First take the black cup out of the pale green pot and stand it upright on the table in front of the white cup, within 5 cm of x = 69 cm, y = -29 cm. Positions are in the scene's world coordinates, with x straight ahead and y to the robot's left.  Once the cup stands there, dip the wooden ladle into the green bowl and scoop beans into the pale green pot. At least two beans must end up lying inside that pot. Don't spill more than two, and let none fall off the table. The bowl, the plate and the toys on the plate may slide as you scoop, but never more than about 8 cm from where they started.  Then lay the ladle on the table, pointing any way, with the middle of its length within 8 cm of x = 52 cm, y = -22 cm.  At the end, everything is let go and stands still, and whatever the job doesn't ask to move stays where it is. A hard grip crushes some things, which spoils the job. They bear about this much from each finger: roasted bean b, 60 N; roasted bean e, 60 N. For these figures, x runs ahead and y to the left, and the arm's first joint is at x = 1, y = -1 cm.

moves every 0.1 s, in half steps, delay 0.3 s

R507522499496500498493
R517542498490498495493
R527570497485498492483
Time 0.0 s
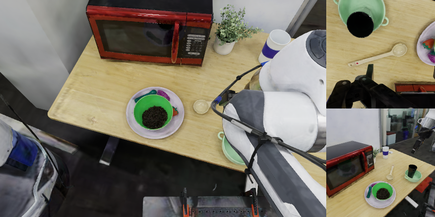C563 R556645323499597525400498504087e558558189

R537586499481498491488
R540586502482498489491
R542590505482496489487
R542590505482494489487
R541586503482494489487
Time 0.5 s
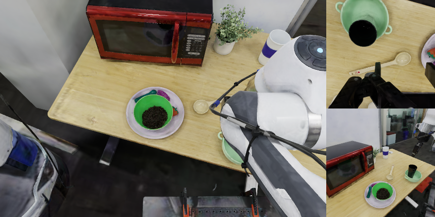C563 R558653321501598518400500505068e558555195

R538584503485494489484
R534576504486496491491
R529566506490496492493
R525556507492496494500
R521542508495496494500
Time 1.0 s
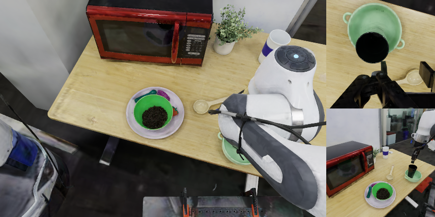C563 R563669320506600506400505503049e557550210

R515532508495496494500
R514526509497496494500
R512520510
R511518512
R511518509
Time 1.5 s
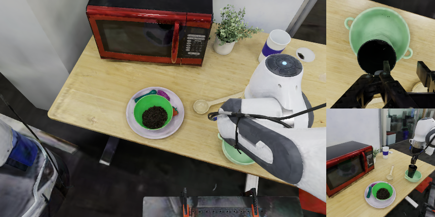C563 R566679320507600501400507502045e557549220

R511518509
R510516508499500496500
R510512508
R508506506
R508500509
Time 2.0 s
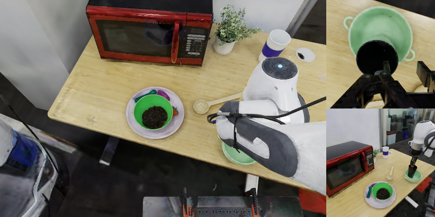C563 R567682320508600500400508500045e558548224

R508498509
R509496510
R509496510
R507498510
R504498507
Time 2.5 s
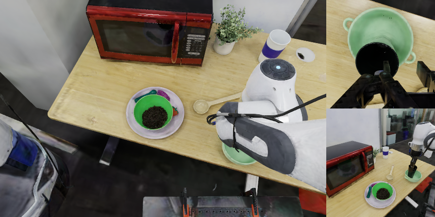C563 R567684320508600499400508500045e558548226

hold
hold
hold
hold
hold
